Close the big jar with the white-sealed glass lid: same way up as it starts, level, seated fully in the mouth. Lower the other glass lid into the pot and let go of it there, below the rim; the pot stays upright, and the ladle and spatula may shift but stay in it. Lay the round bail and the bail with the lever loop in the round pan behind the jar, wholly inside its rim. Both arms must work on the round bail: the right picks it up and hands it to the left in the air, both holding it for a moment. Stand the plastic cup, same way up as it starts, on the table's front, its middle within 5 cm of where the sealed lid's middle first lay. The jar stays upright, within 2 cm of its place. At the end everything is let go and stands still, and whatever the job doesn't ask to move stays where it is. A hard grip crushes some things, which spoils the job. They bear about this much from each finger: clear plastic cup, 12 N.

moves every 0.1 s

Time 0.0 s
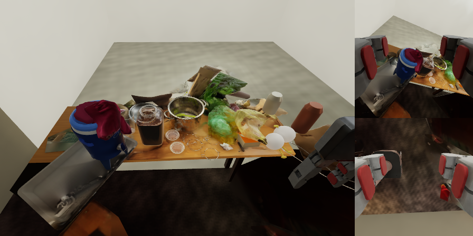C543 R610627312502600498600498499104e628574290 L378554316502535594594468510105e359559178 E500543

B505499500
R498501499 L499502500 B510498497
R498501500 L499502499 B515498494
R498501500 L500503499 B518497493
R498501499 L500503500 B519496493
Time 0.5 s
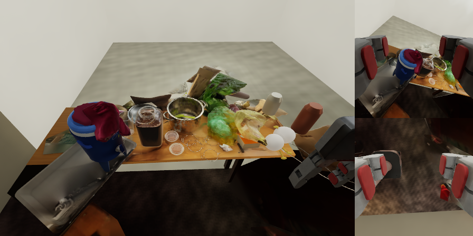C544 R610626311502600497600498499106e629573289 L378553315502535594594467510105e359558177 E500543

R498501499 L499502500 B519496492
B519496492
B519496492
B518496492
B518496492
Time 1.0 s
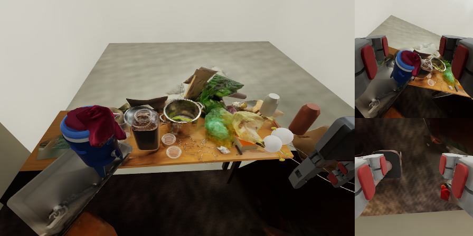C544 R611629312502600497600498499106e630576290 L379556317502535594594467510105e360561179 E500543

B518496492
B519496492
B519496492
B519496492
B519496492
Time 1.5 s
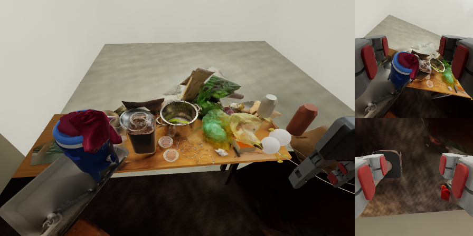C544 R611633312502600497600498499106e629579290 L378560316502535594594467510105e360565178 E500543

B519496492
B519496492
B519496492
B519496492
B518497492
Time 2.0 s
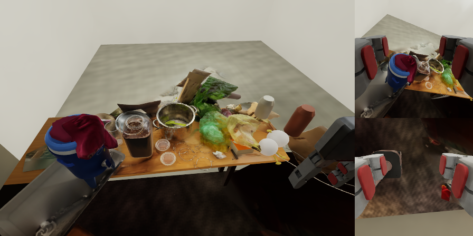C543 R610628311502600497600498499106e629574289 L378555316502535594594467510105e359560178 E500543

B518497492
B518496492
B519496492
B519496492
B519496492
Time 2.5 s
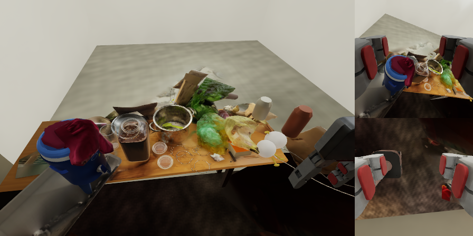C543 R612625315502600497600498500106e631571293 L380552318501535594594467511105e362557179 E500543

B519496492
B519496493
B519496492
B519496492
B519496492
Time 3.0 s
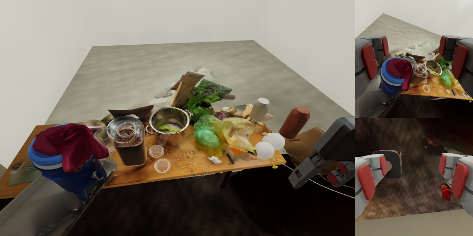C543 R609631314502600497600498500106e627577292 L376558317501535594594467511105e358563179 E500543

B519496492
B519496492
B519496492
B518497492
B518497492
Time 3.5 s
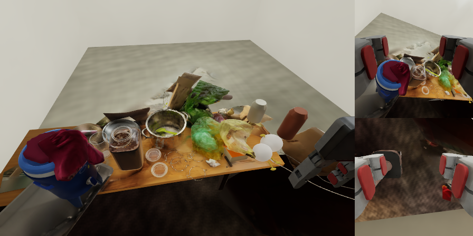C543 R611630315502600497600498501106e630577294 L379557316500535594594467512105e362562178 E500543

B518497492
B519496492
B519496492
B519496492
B519496492
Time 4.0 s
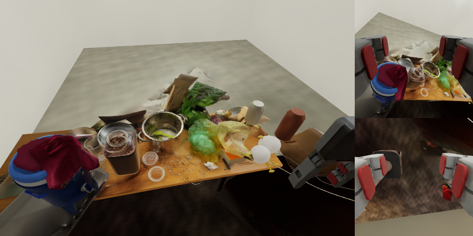C543 R609628314502600497600498500106e628574291 L377555317501535594594467511105e359560178 E500543

B519496492
B519496492
B519496492
B519496492
B519496492
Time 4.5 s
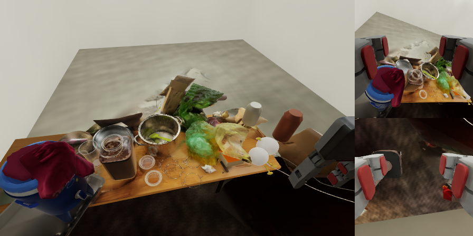C544 R610631314502600497600498499106e629577292 L378557318501535594594467511105e360562180 E500543

B519496493
B519496492
B519496492
B518496492
B518497492
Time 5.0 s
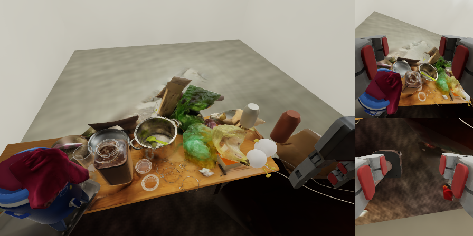C543 R615625316502600497600498499106e634572294 L383552319501535594594467511105e364557181 E500543

B518497492
B519497492
B519496492
B519496492
B519496492
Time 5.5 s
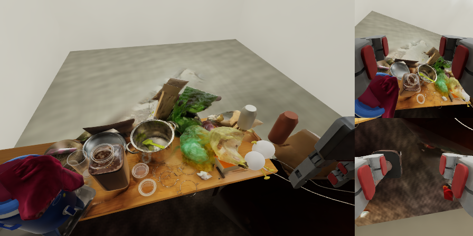C543 R606629317502600497600498501106e625575296 L374556317500535594594467512105e357561179 E500543

B519496492
B519496492
B519496493
B519496492
B519496492
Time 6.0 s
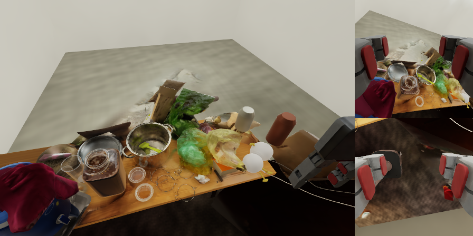C542 R612628318502600497600498501106e631574297 L380555318500535594594467512105e364560179 E500543

B519497492
B519497492
B519497492
B519496492
B519496492
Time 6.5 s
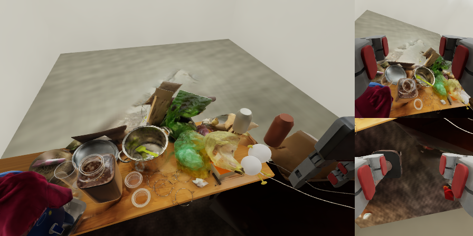C543 R611628309502600497600498498106e629574286 L379555316503535594594467509105e358560178 E500543

B519496492
B518496492
B518496492
B518496492
B519496492
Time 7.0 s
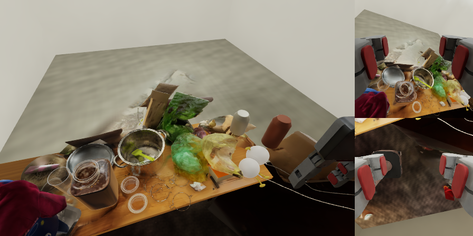C544 R612626313502600497600498499106e631573290 L380553317502535594594467510105e361558179 E500543

B519497493
B519497492
B519497492
B519496492
B519496492
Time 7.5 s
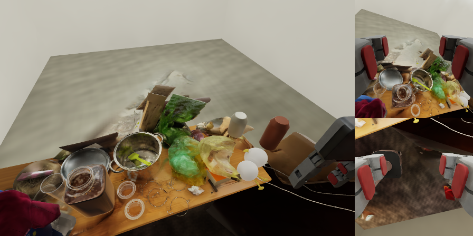C543 R613626315502600497600498499106e632573293 L381553318501535594594467511105e363558180 E500543

B519496492
B519496492
B519496492
B519496492
B519496492
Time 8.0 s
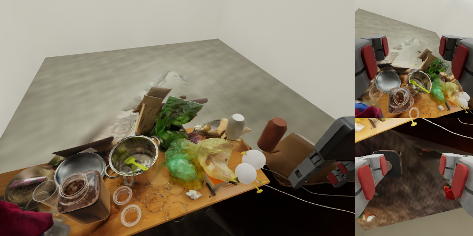C543 R611627313502600497600498499106e630573291 L379554317501535594594467511105e360559178 E500543

B519497492
B519497492
B519497492
B519496492
B519496492
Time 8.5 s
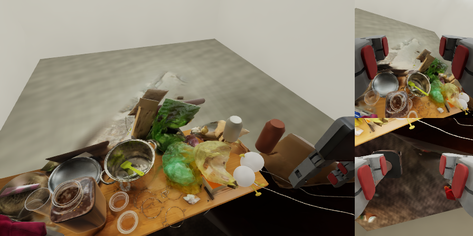C543 R612624314502600497600498500106e631571292 L380551317501535594594467511105e362556179 E500543

B519496492
B519496492
B519496493
B518496492
B518497492
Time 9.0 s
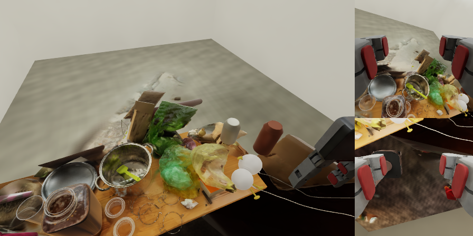C542 R613628318502600497600498501106e632575296 L381555318500535594594467512105e364560180 E500543

B518497492
B519497492
B519496492
B519496492
B519496492
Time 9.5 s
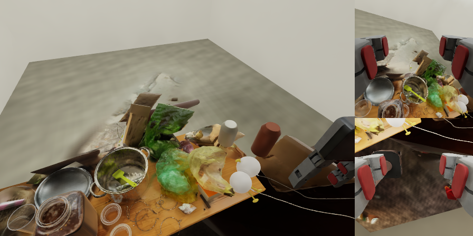C544 R611628312502600497600498499106e630574290 L379555317502535594594467510105e360560179 E500543

B519496492
B519497492
B519497492
B519497492
B519496492
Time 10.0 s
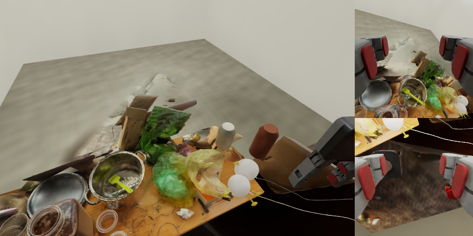C544 R614628313502600497600498499106e633575291 L382555317502535594594467510105e363560179 E500543

B519496492
B519496493
B519496493
B519497492
B519497492
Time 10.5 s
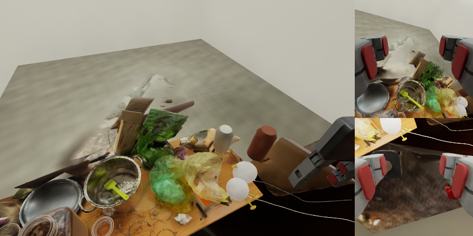C544 R616631311502600497600498499106e634577289 L383558316502535594594467510105e364563178 E500543

B519497492
B519496492
B519496492
B519496492
B519496492
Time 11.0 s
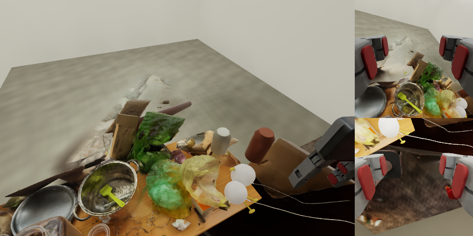C543 R611627315502600497600498500106e629574292 L378554317501535594594467511105e360559179 E500543

B519497492
B514498495
B509499497
hold
hold
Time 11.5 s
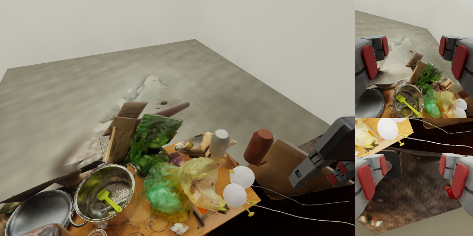C544 R608628309502600497600498498106e627574286 L376555315503535594594467509105e356560177 E503544

hold
E643566
E643566
E601528
E531502
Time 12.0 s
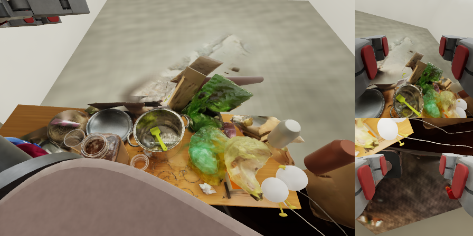C556 R635624251501600497588498453106e641570223 L432551363545535582588467465105e351556250 E528556

hold
hold
L501501500e500499501
L503505501498500498500e498499504
L505511501495501496500e497499509
L509517501492501495500e495499514
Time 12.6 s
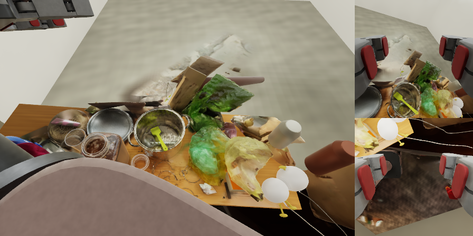C556 R635624250501600497588498452106e641570222 L434554364548537580586462466105e350556253 E528556

L512522501490501494500e493497519
L515527500488501494500e493498523
L517532499485501493500e493499527
L520537497483502492500e494501531
L523541495482502492500e495502534
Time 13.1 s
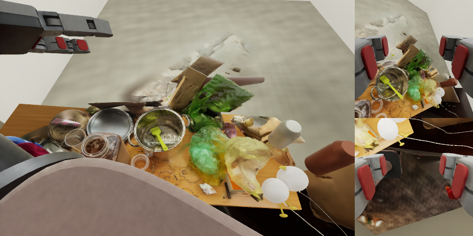C556 R635624250501600497588498452106e641570222 L442571363555550567579443478105e347556267 E529556

L525545492480501493500e497501537
L526548488478500494500e498500542
L527550484478500496500e501501544
L528553480477500498500e505502546
L527555475476499499500e508503547
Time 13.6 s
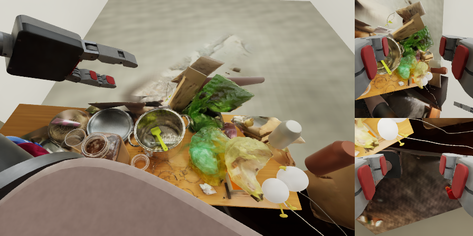C556 R635624250501600497588498452106e641570222 L456598355559568543574433505105e348557289 E529556

L526556470477499501500e512505546
L523555468478498503500e516505546
L521554464478498505500e520505546
L517552463480498507500e524505545
L513551461481497508500e527506542
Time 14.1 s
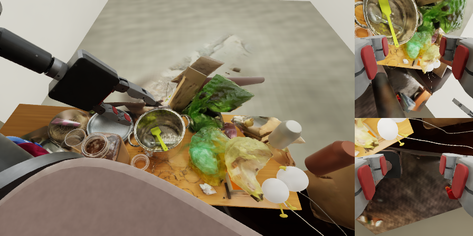C556 R635624250501600497588498452106e641570222 L467627338552584515577447535106e358560313 E529556

L508550459483497510500e531507539
L504547460485497511500e534507537
L501544462488497512500e537506534
L497541464490497513500e539506531
L494538467493497513500e540506527
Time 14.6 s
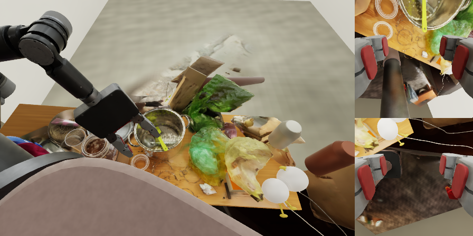C556 R635624250501600497588498452106e641570222 L467651318531595496582475552106e376563331 E529556

L492534471495497512500e540506523
L491530474497498512500e539506518
L490527479499498511500e539506516
L490524482500498510500e536505511
L490521485501498509500e534504509
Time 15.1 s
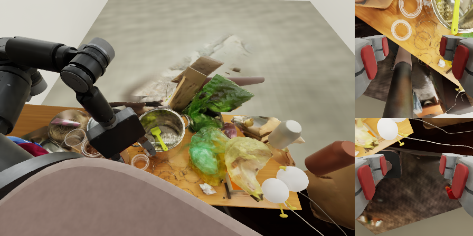C556 R635624250501600497588498452106e641570222 L462665307512599494581494558106e396566340 E529556

L491518489502499507500e532503506
L493515492502499506500e528503504
L494512494503498505500e527503503
L495509495503499504500e523503501
L496507496502500503500e518502501
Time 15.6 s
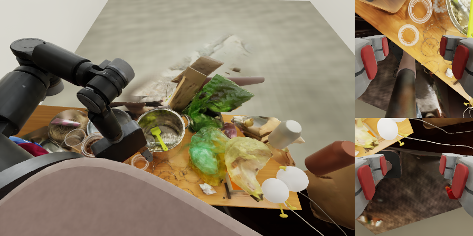C556 R635624250501600497588498452106e641570222 L458672303502600499580499560106e409567342 E529556

L497505498502500502500e513501500
L499503499e508501500
Le504500500
hold
hold
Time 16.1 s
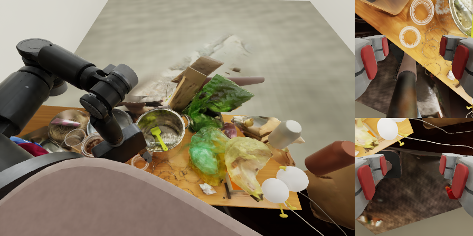C556 R635624250501600497588498452106e641570222 L457674303500600500580500560106e412569341 E529556

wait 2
L499510498
L498519495
L497534490499499501500
L496546487
L495548489
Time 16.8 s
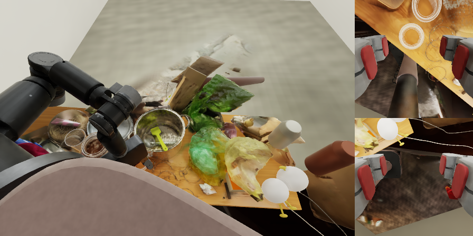C556 R635624250501600497588498452106e641570222 L457690300500600500579500561106e413577339 E529556

L496545491
L497543495
L497542496
L498533498
L498524499
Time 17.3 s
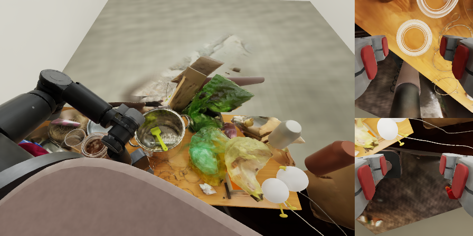C556 R635624250501600497588498452106e641570222 L456710298500600500579500561106e414587334 E529556

L499512500
L499503499
hold
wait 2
L500510500
L499520500501501500500
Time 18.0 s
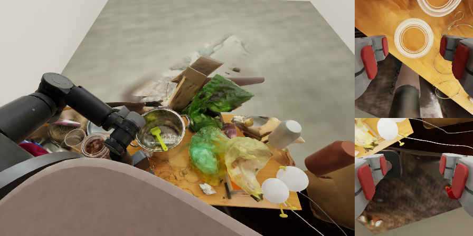C556 R635624250501600497588498452106e641570222 L456715298500600500579500561106e414589333 E529556

L498521500
L499519500
L499517500
L499515500
L500508500500500500485
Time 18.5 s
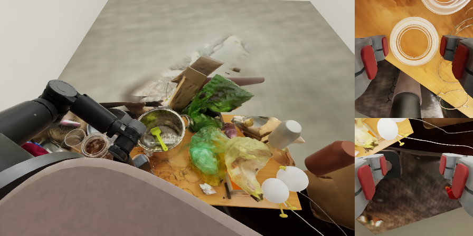C556 R635624250501600497588498452106e641570222 L456724298500600501580500560102e415593330 E529556

L500502500500500500485
hold
L500500500500500500506
hold
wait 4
L500492500
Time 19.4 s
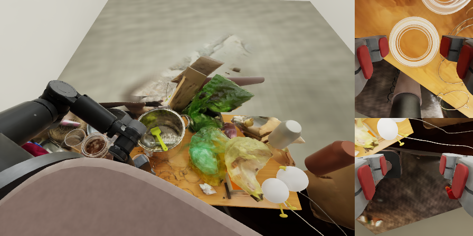C556 R635624250501600497588498452106e641570222 L456724298500600501580500560093e415593331 E529556

L500484500
L501482500
L501483500
L500490500
L501497501
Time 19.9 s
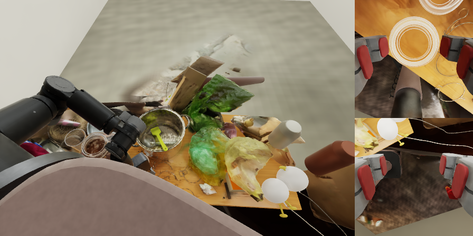C556 R635624250501600497588498452106e641570222 L456717297500600501580500560093e415590332 E529556

hold
hold
L500488501
L500475502
L502459508
L503446514
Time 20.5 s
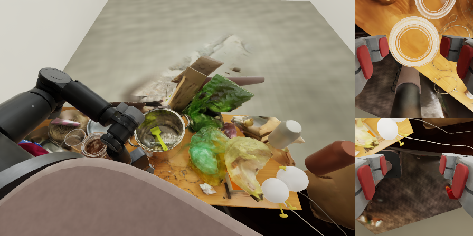C556 R635624250501600497588498452106e641570222 L456704299499600500580500560093e413584336 E529556

L503440517500498500500
L503438517500497500500
L503437515500495499500
L503437513501492499500
L503436512501491499500
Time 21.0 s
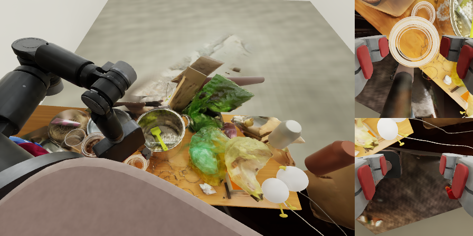C556 R635624250501600497588498452106e641570222 L456671306499600500574501567093e409566342 E529556

L503436511500492499500
L495442511500492499500
L488448512501492499500
L472459512501494499500
L459469511500496499500e450498488
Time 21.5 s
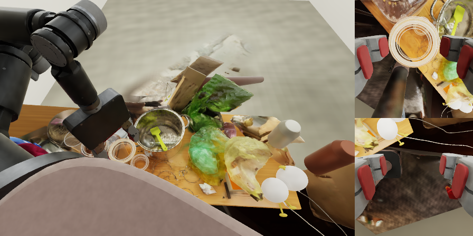C556 R635624250501600497588498452106e641570222 L447644312500600500565500576093e397553341 E529556

L449477510500497500500e440507480
L445481509500497500500
L454488508500497500500
L465494507500497499500
L477504506
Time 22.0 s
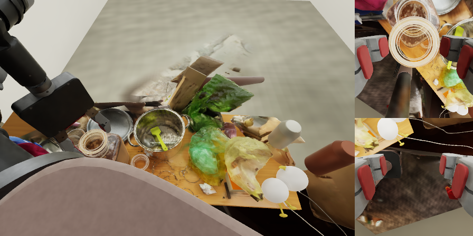C556 R635624250501600497588498452106e641570222 L423638316500600500562500578093e370556328 E529556

L486512506
L493509503
L498502500
hold
hold
L495507504
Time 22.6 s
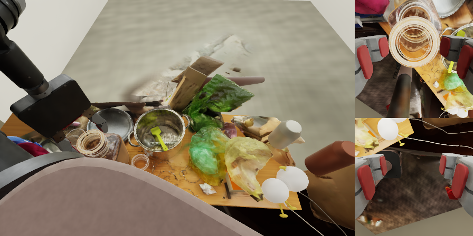C556 R635624250501600497588498452106e641570222 L421641318500600500562500578093e364558322 E529556

L490514509
L485519512
L483521513
L485521510
L489520507
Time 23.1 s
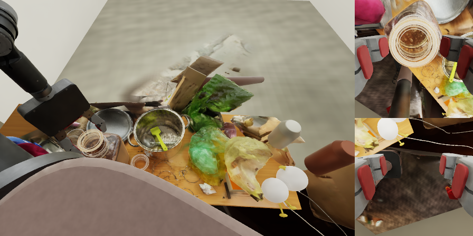C556 R635624250501600497588498452106e641570222 L414651323501600500562499578093e356559312 E529556

L494518503
L497517500
L499513499
L499509498
L500508499
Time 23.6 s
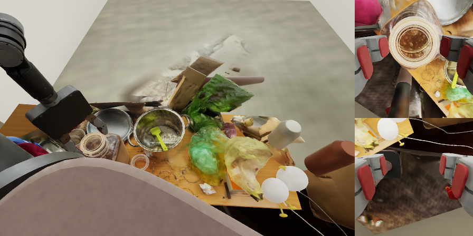C556 R635624250501600497588498452106e641570222 L413658324500600500562500579093e355558309 E529556

L500507500
L499504500
hold
hold
hold
hold
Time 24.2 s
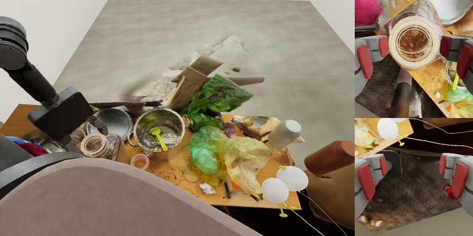C556 R635624250501600497588498452106e641570222 L413659324500600500562500579093e355558309 E529556

L500500499500499500511
L500500499500499500511
L500500500
hold
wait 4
L500499500500500500508
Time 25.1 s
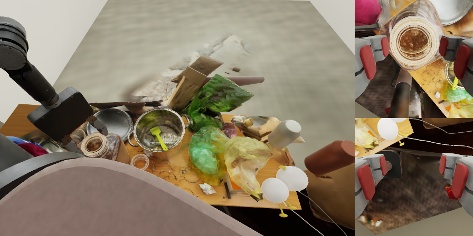C556 R635624250501600497588498452106e641570222 L413659324500600500561500579100e355558309 E529556

L500499500500500500508
hold
hold
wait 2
L500491500
L501483500
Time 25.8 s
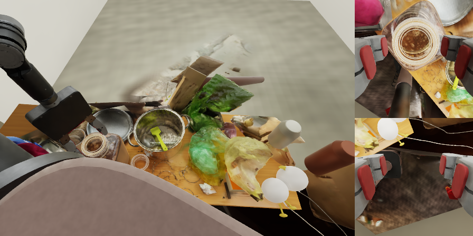C556 R635624250501600497588498452106e641570222 L412657324500600500561501579106e355558309 E529556

L502474501
L501469501
L502474503
L502480502
L501489501
